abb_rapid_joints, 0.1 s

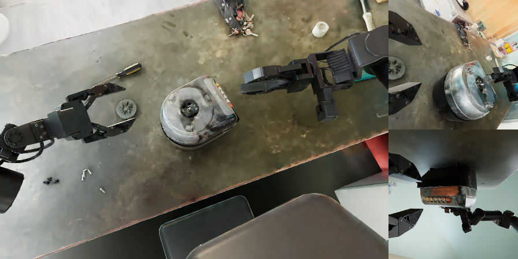R joints -29 -60 29 -78 57 -73 -29, 407 -182 88, 21 98 -4, -1 4 100, 53. L joints -40 71 -46 -115 28 3 -44, 450 120 83, 26 -80 -54, -90 1 -44, 72. Camera 167 39 653, 28 -10 -96, -33 -95 0
T_ROB_R: MoveAbsJ [-29.1,-60.1,28.8,-78.0,57.1,-73.3,-29.0], vmax, fine, tool0;
T_ROB_R: g_MoveTo 53.3;
T_ROB_L: MoveAbsJ [-40.0,70.7,-46.0,-115.1,28.0,2.7,-44.2], vmax, fine, tool0;
T_ROB_L: g_MoveTo 72.0;

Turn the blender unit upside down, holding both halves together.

T_ROB_R: g_MoveTo 52.9;
T_ROB_L: MoveAbsJ [-27.5,75.8,-41.7,-117.5,15.8,-14.2,-32.3], vmax, fine, tool0;
T_ROB_L: g_MoveTo 71.6;
